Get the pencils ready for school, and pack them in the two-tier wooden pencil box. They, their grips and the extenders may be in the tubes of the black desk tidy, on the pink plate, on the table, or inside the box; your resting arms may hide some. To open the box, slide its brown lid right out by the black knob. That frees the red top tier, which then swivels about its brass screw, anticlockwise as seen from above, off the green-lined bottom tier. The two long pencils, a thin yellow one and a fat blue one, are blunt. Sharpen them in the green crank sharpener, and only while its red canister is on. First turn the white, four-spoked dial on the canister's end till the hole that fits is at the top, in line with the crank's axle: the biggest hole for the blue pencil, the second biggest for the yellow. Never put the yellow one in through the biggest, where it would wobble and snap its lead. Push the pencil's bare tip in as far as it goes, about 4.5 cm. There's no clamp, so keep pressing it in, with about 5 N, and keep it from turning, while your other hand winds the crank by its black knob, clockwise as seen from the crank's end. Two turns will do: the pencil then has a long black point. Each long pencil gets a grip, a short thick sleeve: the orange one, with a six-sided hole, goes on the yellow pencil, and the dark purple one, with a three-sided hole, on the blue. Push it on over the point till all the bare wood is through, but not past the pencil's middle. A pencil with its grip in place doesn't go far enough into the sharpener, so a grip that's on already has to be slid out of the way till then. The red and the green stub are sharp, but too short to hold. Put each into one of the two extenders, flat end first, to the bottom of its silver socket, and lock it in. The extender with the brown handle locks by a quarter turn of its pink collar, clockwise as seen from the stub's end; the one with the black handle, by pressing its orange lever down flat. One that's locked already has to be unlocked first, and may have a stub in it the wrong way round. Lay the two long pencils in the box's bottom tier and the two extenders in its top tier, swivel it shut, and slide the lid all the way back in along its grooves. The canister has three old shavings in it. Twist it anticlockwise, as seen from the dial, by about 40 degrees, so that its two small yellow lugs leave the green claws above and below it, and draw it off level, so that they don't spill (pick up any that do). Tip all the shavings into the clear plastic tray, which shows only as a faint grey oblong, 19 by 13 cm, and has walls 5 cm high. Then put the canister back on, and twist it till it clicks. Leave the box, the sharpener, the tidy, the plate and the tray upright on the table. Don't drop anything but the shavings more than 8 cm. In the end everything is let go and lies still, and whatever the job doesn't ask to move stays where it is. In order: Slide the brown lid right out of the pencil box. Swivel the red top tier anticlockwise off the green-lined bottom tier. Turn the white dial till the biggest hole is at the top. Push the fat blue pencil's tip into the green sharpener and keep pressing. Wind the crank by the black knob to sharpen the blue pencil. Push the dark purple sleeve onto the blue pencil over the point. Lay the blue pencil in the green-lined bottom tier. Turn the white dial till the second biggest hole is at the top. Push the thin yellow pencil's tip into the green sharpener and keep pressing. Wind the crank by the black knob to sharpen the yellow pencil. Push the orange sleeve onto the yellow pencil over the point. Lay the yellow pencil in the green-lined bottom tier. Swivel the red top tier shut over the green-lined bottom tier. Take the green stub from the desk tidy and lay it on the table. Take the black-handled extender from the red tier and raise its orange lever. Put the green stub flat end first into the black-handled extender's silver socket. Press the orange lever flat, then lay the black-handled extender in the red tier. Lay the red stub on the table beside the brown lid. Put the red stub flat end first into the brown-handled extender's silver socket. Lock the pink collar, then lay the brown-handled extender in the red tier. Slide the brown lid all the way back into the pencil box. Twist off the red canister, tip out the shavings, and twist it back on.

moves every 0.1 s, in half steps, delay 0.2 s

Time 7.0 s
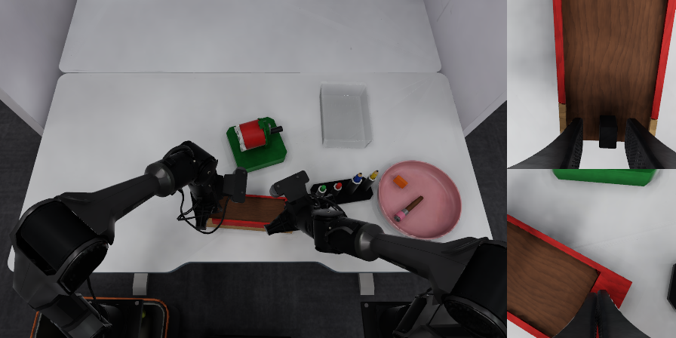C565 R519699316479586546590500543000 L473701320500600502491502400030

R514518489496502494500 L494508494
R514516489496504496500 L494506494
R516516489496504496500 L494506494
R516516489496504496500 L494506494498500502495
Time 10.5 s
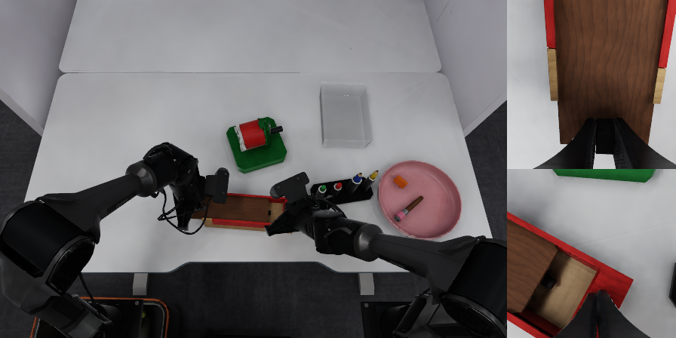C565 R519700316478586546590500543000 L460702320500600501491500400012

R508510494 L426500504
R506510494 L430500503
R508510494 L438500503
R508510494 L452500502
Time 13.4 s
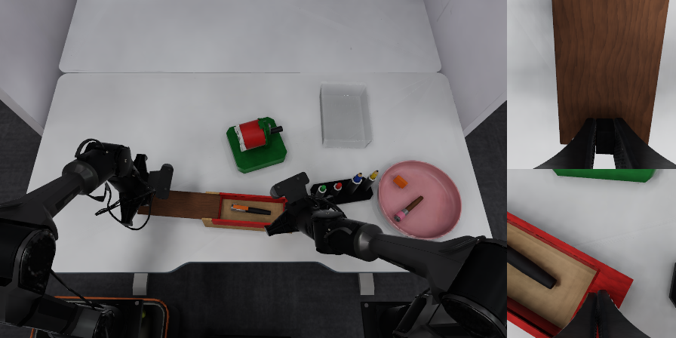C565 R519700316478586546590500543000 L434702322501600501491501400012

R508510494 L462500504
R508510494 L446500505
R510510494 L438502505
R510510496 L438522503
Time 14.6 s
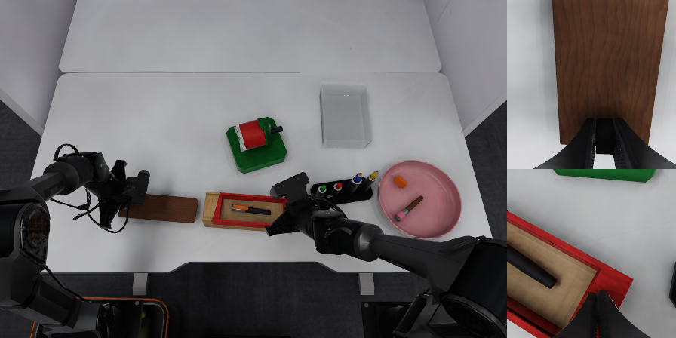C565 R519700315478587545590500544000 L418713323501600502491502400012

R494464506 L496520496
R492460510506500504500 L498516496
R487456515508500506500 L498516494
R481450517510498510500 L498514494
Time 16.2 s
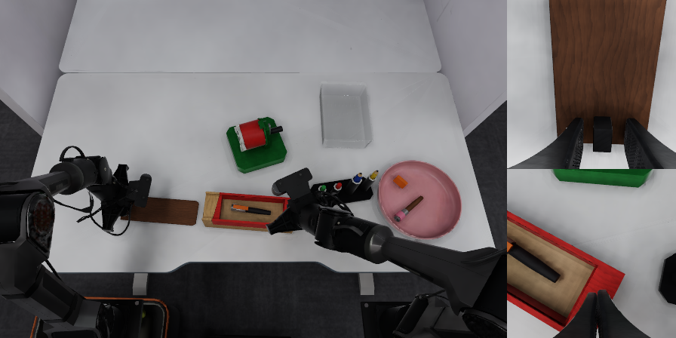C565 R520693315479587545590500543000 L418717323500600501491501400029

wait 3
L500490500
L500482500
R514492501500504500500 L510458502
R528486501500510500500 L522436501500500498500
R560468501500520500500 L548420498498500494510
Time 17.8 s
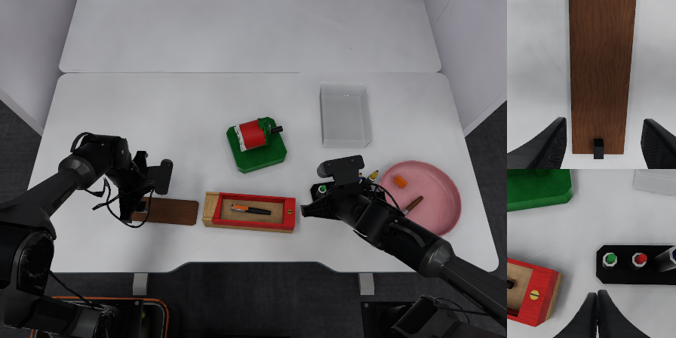C565 R543677316490586550599501517000 L439697321505600496491497400058

R542480498498514498500 L590464490496498490511
R532486498498510498500 L590468490494498490505
R520492497 L592478488494498490512
R512498497 L592486488492500490512
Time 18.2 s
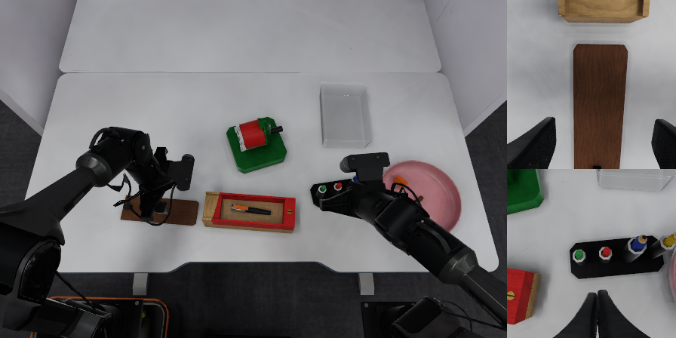C565 R550673316495586550600501508000 L452691321509599495491496400068

R506500500 L589490486492500490506
R504500500 L592496488492500490508
R504500500 L594502488492498490507
R504500500 L590506488492498490500
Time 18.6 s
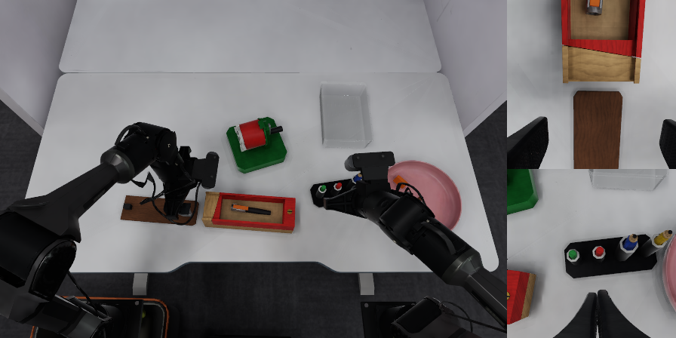C565 R551673316496587550600500507000 L466690320513599492491493401083

L580508488494498492500
L568508491496500492500
L558508493496500492500
L550504496498500492500
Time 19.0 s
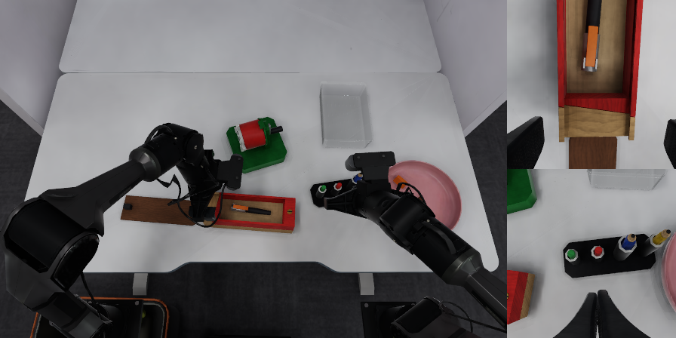C565 R551673315497587550600500507000 L478693318515598488491489401086

L544502498498498494500
L536500498
L532500498
L530500499
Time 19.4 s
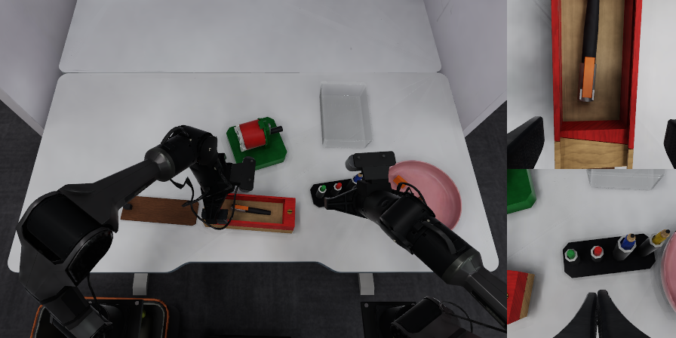C565 R552673315497587550600500507000 L484695317517598486491487401086

L530500499500500494500
L528500499500500494500
L528498499500500494500
L522496499502500494500
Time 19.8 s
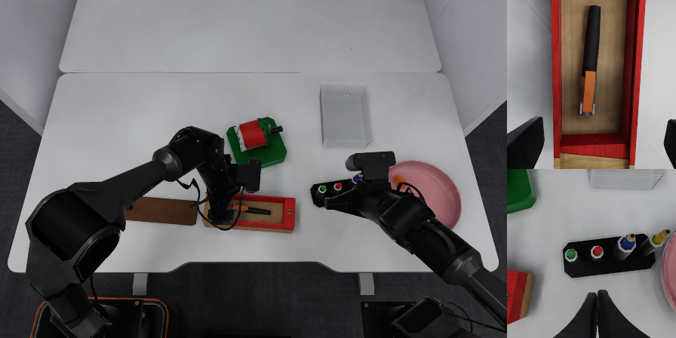C565 R552673315497587550600500507000 L486696317517597485492486401086

L518494499
L514494499
L512494497
L512492497
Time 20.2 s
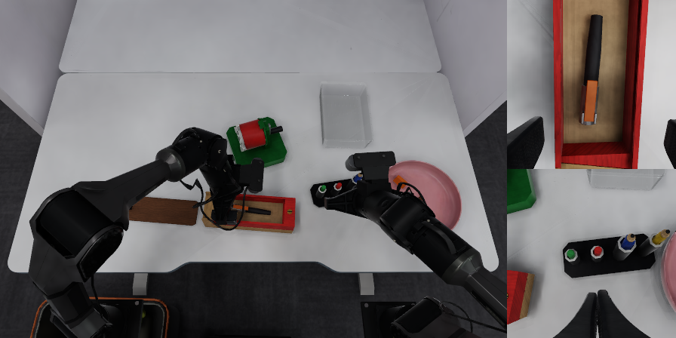C565 R552673315497587550600500507000 L488697318518597486492487401086

L512492495
L510494498
L506494500
L504494502
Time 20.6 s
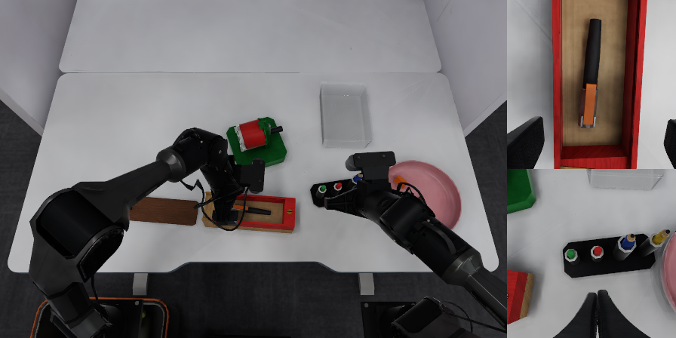C565 R552673315497587550600500507000 L489697317519597485492487401086

L502496502
L502496502
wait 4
L500506500
L500514500
L500532500
L498548498
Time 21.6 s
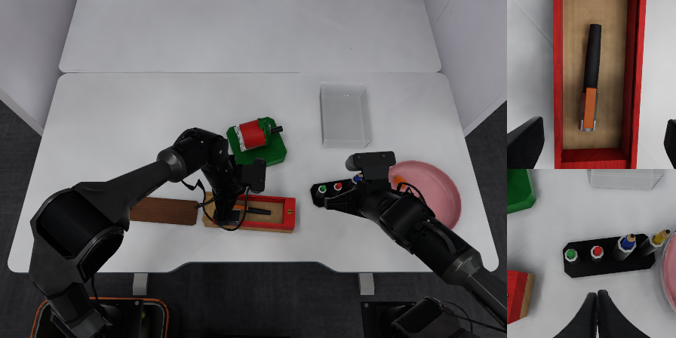C565 R552673315497587550600500507000 L490696318520597486492488401086

L496556496496500502494
L494556494496500502494
L494542492496500502495
L494530492
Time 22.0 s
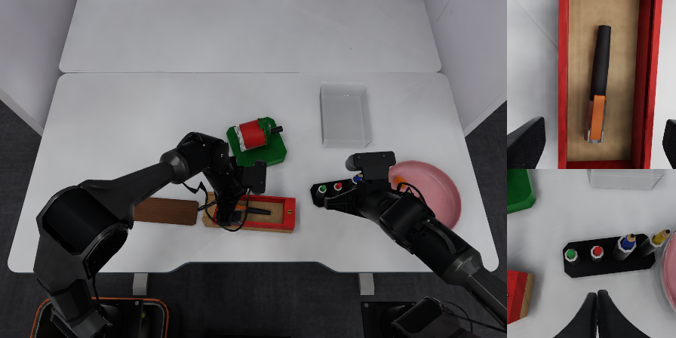C565 R552673315497587550600500507000 L490702318521597487492489401081

L493520486496494504500
L493518480496488504500
L492516468494478502500
L494510460496468502500
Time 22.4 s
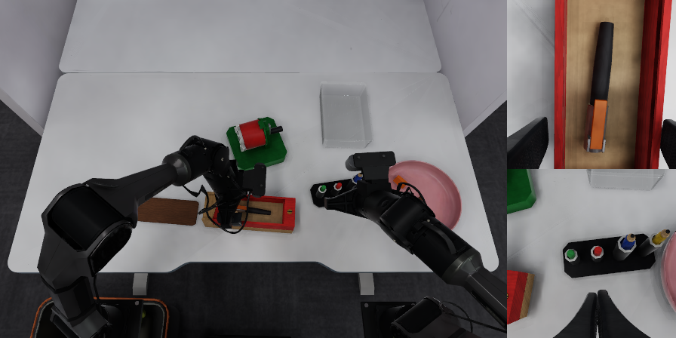C565 R552673315497587550600500507000 L490705317521597487494488401079

L498508454496460500500
L502506452496458500500
L504506452496458500500
L506506452496458502500
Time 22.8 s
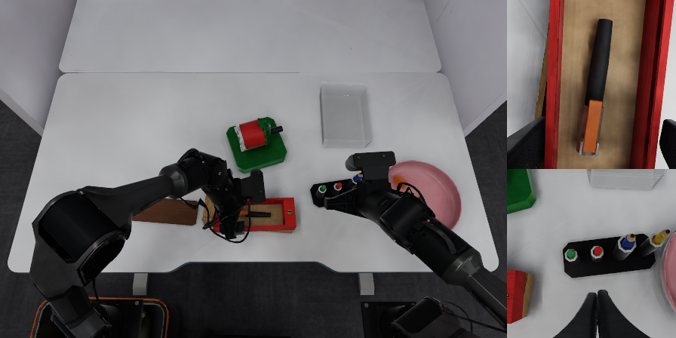C565 R552673315497587550600500507000 L490705311523597492513488402079

L510506453496458502500
L512506453496456500500
L512506455498458500500
L514506459498458502500
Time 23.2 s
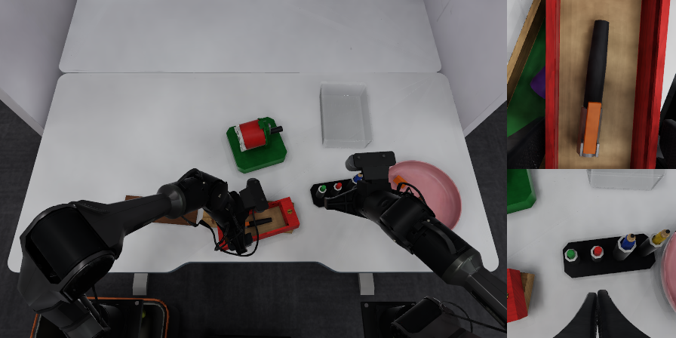C565 R552673315497587550600500507000 L493705304525597496536487408079

L516506461498458502500
L516506463498458502500
L518506465500458500500
L520506467500458500500
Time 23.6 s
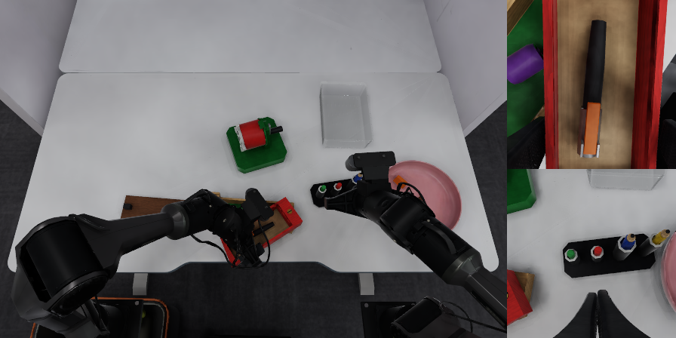C565 R552673315497587550600500507000 L496705297525597501557486419079

L523506469498458502500
L525504471498458502500
L527504473498458502500
L531506476500458502500
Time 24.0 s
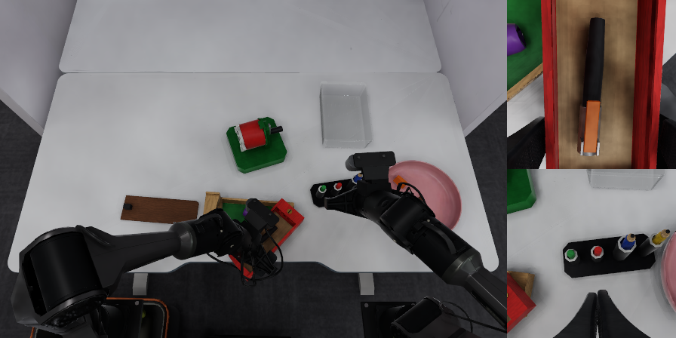C565 R552673315497587550600500507000 L501705291524597507575486435079

L533508480500458502500
L533508482500458502500
L533508486498458502500
L535508488498460504500
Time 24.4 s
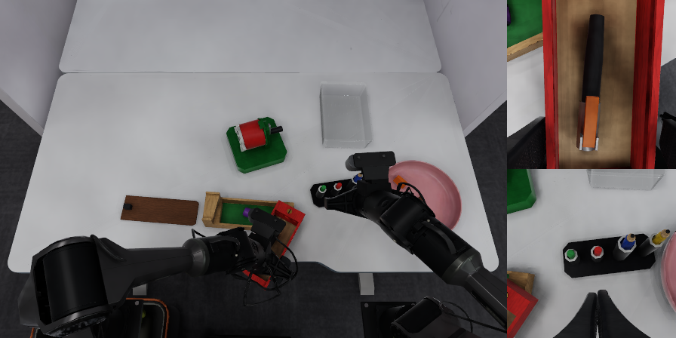C565 R552673315497587550600500507000 L507705287522597512588486455079

L536508490498460504500
L536508492500460504500
L532508494500462504500
L530508497500464504500
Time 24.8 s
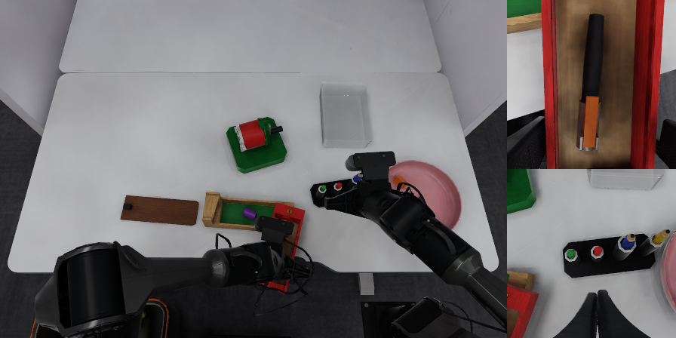C565 R552673315497587550600500507000 L514705285519597516596486476079

L524508501500468504500
L520508501500472504500
L516508503502476506500
L514510503502478506500
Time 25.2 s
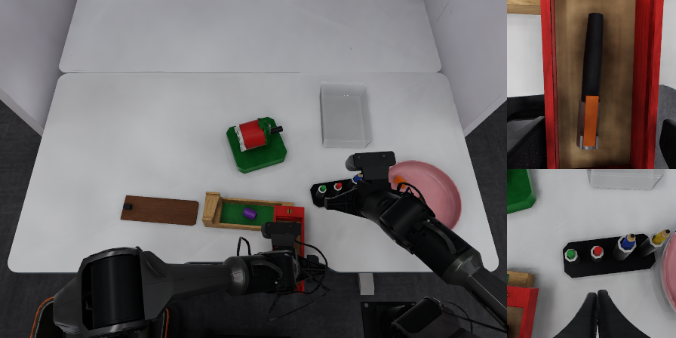C565 R552673315497587550600500507000 L520705284516597519599485495079

L514510503502480506500
L512508505500480504500
L506508506500486504500
L504510506502488504500
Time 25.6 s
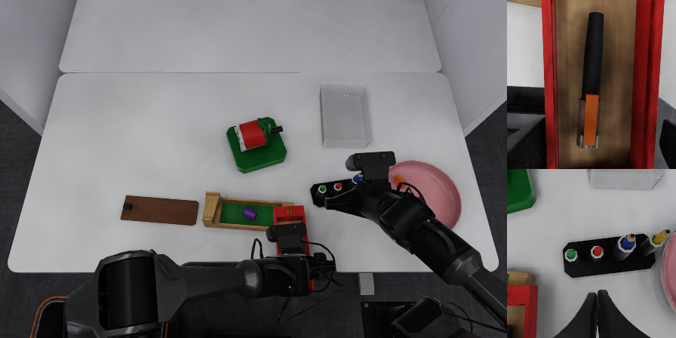C565 R552673315497587550600500507000 L523705284513597521599485507079

L508510506502488506500
L508510506502488506500
L506508506502488506500
L502510506502488504500
